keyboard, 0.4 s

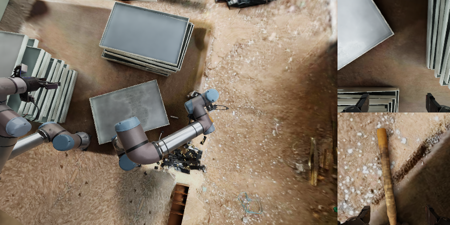R 250 1057 215, 2 100 6, -88 5 -47, 88. L -693 801 296, 13 89 43, -96 0 29, 88. Camera 1211, 0 99 13, 100 0 0

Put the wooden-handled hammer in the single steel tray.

R> d10 f22 k1 q2
